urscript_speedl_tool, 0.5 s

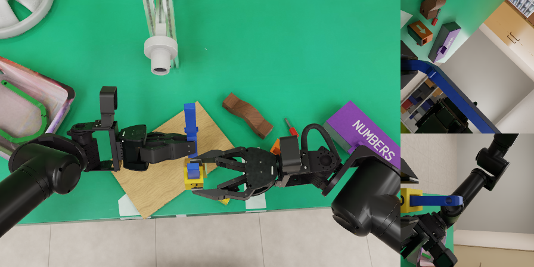R -6 732 172, -99 9 -5, -5 1 100, 46. L -23 818 259, 100 0 6, 4 -70 -71, 12. Camera 978, 0 94 33, 100 0 0

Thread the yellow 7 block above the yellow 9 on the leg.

speedl(in_tool([-0.032, -0.004, -0.096, -0.09, -0.09, 0.03]), a=5) # right
rq_move(144) # right
speedl(in_tool([0.000, 0.000, 0.000, 0.00, 0.00, 0.00]), a=5) # left
rq_move(255) # left
